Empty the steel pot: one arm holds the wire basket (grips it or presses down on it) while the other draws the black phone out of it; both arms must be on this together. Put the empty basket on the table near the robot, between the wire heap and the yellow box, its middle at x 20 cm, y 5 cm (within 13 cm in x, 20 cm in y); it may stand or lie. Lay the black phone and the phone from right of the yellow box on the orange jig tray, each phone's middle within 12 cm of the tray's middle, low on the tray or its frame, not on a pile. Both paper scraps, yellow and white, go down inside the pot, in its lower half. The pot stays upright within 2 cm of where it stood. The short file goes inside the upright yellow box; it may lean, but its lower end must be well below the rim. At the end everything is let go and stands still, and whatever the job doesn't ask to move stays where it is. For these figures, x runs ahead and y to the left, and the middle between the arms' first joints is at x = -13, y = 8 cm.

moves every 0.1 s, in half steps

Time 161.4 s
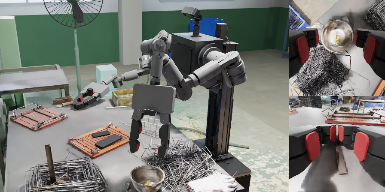C520 R375706763446527420417501556023e501662850 L501669541490595471408502538106e542620595

R500500500500500500512
hold
hold
R500500500500500500512
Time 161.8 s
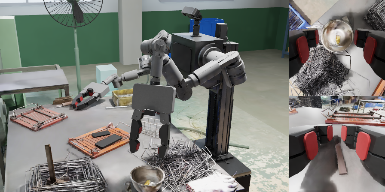C520 R375706763446527420417501556033e501662850 L501669541490595471408502538106e542620595

hold
hold
R500500500500500500509
hold
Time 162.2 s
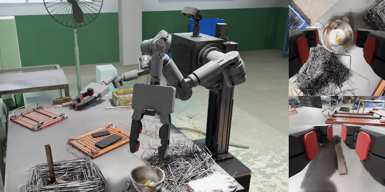C520 R375706764446527420417501556025e501662850 L501669541490595471408502538106e542620595

hold
R500500500500500500509
hold
hold
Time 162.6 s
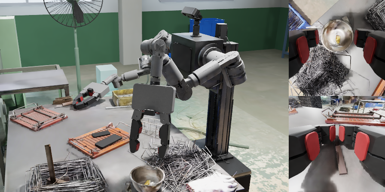C520 R375706764446527420417501556025e501662850 L501669541490595471408502538106e542620595

R500500500500500500508
hold
hold
R500500500500500500509
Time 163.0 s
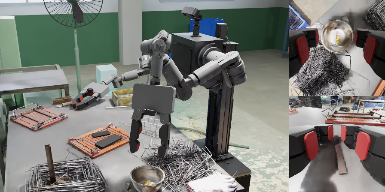C520 R375707764446527420417501556031e501662850 L501669541490595471408502538106e542620595

hold
hold
R500500500500500500508
R500500500500500500508
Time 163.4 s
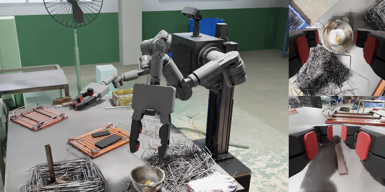C520 R375707763446527420417501556028e501662850 L501669541490595471408502538106e542620595

hold
hold
R500500500500500500508
hold
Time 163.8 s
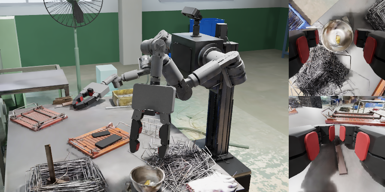C520 R375707763446527420417501556021e501662850 L501669541490595471408502538106e542620595

R500500500500500500505
R500500500500500500510
hold
R500500500500500500506
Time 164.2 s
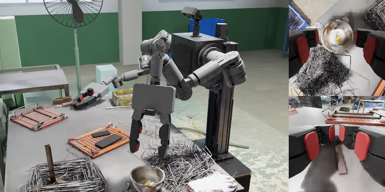C520 R375707764446527420417501556027e501662850 L501669541490595471408502538106e542620595

R500500500500500500511
R500500500500500500514
R500500500500500500524
hold
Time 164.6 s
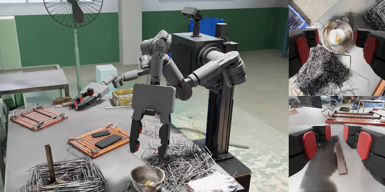C520 R375707764446527420417501556047e501662850 L501669541490595471408502538106e542620595

R500500500500500500505
hold
hold
R500500500500500500507
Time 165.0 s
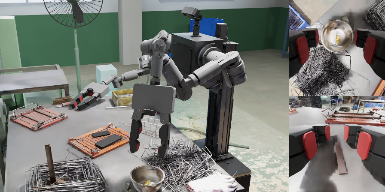C520 R375707764446527420417501556044e501662850 L501669541490595471408502538106e542620595

hold
R500500500500500500506
R500500500500500500506
hold
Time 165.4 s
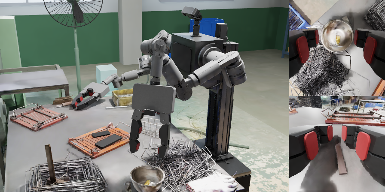C520 R375707764446527420417501556042e501662850 L501669541490595471408502538106e542620595

R500500500500500500507
hold
hold
R500500500500500500508
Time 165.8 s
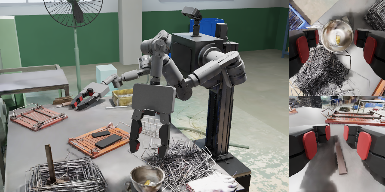C520 R375707764446527420417501556048e501662850 L501669541490595471408502538106e542620595

hold
hold
R500500500500500500507
hold
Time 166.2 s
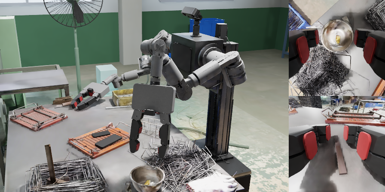C520 R375707764446527420417501556048e501662850 L501669541490595471408502538106e542620595

hold
R500500500500500500510
hold
hold
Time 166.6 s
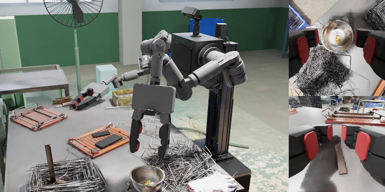C520 R375707764446527420417501556042e501662850 L501669541490595471408502538106e542620595

R500500500500500500512
hold
hold
R500500500500500500507
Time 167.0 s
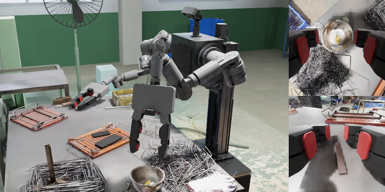C520 R375707764446527420417501556045e501662850 L501669541490595471408502538106e542620595

hold
hold
R500500500500500500507
hold
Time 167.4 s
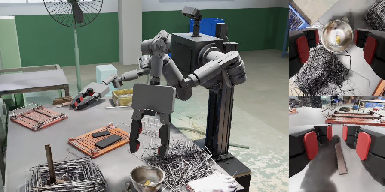C520 R375707764446527420417501556040e501662850 L501669541490595471408502538106e542620595

hold
R500500500500500500506
hold
R500500500500500500505
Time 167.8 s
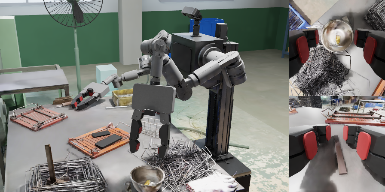C520 R375707764446527420418501556047e501662850 L501669541490595471408502538106e542620595

hold
hold
R500500500500500500507
hold
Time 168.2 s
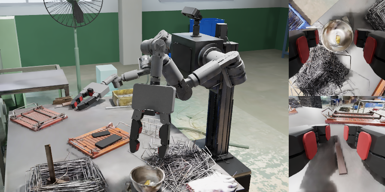C520 R375707764446527420418501557042e501662850 L501669541490595471408502538106e542620595

hold
R500500500500500500509
hold
hold
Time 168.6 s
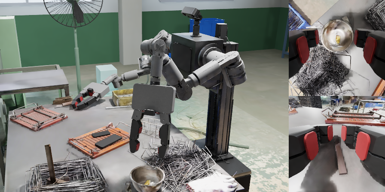C520 R375707764446527420418501557042e501662850 L501669541490595471408502538106e542620595

R500500500500500500511
hold
hold
R500500500500500500511
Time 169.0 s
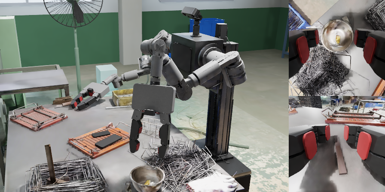C520 R375707764446527420418501557046e501662850 L501669541490595471408502538106e542620595

hold
hold
R500500500500500500507
hold
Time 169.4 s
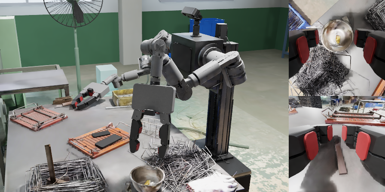C520 R375707764446527420418501557042e501662850 L501669541490595471408502538106e542620595

R500500500500500500506
hold
hold
R500500500500500500508
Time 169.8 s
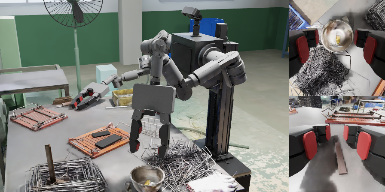C520 R375707764446527420418501557048e501662850 L501669541490595471408502538106e542620595

hold
hold
R500500500500500500507
hold
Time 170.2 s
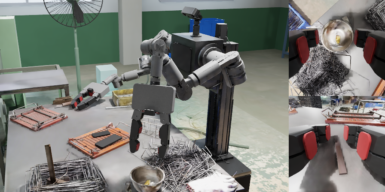C520 R375707764446527420418501557042e501662850 L501669541490595471408502538106e542620595

hold
R500500500500500500507
hold
hold
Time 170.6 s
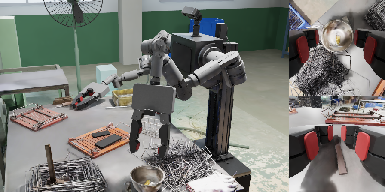C520 R375707764446527420418501557042e501662850 L501669541490595471408502538106e542620595

R500500500500500500511
hold
hold
R500500500500500500512
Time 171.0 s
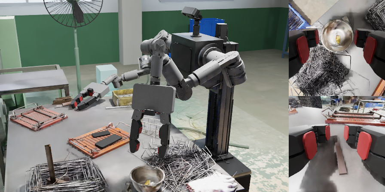C520 R375707763446527420418501557047e501662850 L501669541490595471408502538106e542620595

hold
hold
R499500502500500500508
hold
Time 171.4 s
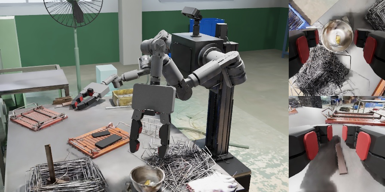C520 R375707763446527420417501556042e501662850 L501669541490595471408502538106e542620595

R500500500500500500505
hold
hold
R500500500500500500510
